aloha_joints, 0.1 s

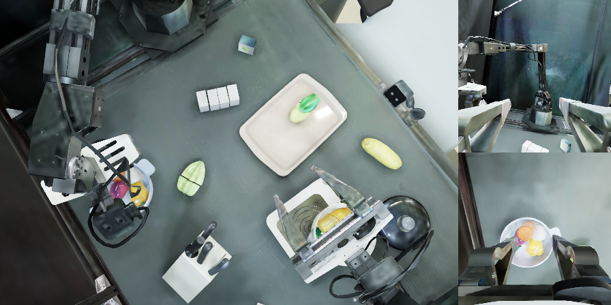R joints -44 16 -2 -2 83 -37, 281 -187 130, -5 -13 -99, -100 9 3, 49. L joints 8 -5 56 3 -66 -11, 49 38 270, 7 -97 25, -99 -4 15, 60. Camera 161 26 758, -12 -17 -98, -82 57 0
[0.133, -0.084, 0.973, 0.060, -1.143, -0.186, 1.00, -0.762, 0.285, -0.037, -0.041, 1.441, -0.651, 0.83]

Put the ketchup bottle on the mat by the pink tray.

[0.133, -0.084, 0.973, 0.060, -1.143, -0.186, 1.00, -0.789, 0.302, -0.089, -0.028, 1.453, -0.664, 0.83]
